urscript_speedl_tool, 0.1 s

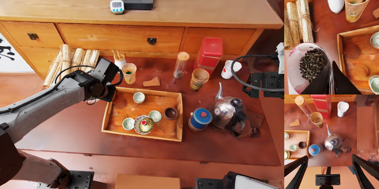R 364 398 266, 2 88 47, 100 1 -6, 98. L -176 574 374, -14 85 50, 94 28 -21, 6. Camera 709, -1 85 53, 100 1 0

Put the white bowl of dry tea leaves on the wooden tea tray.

speedl(in_tool([0.000, 0.000, 0.000, 0.00, 0.00, 0.00]), a=5) # right
rq_move(0) # right
speedl(in_tool([0.047, 0.133, -0.003, -0.15, 0.09, 0.31]), a=5) # left
rq_move(255) # left
